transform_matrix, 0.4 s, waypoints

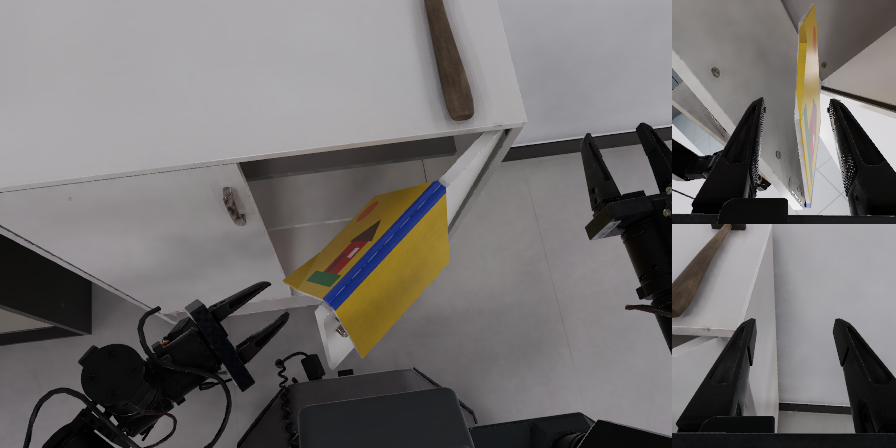R 305 -253 56, 99 7 -9, 7 -100 0, 49. L 232 91 -132, 50 -85 -14, 79 39 48, 39. Camera 105 30 544, 30 -4 -95, -13 -99 0
right matrix: 0.086 0.068 0.994 0.305 0.003 -0.998 0.068 -0.253 0.996 -0.003 -0.086 0.056; gripper: 0.049
left matrix: 0.355 0.788 0.503 0.232 0.353 0.385 -0.853 0.091 -0.866 0.480 -0.141 -0.132; gripper: 0.039

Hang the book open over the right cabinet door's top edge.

right matrix: 0.087 0.066 0.994 0.305 0.003 -0.998 0.066 -0.253 0.996 -0.003 -0.087 0.057; gripper: 0.050
left matrix: 0.347 0.788 0.509 0.224 0.382 0.377 -0.844 0.104 -0.857 0.487 -0.170 -0.121; gripper: 0.040
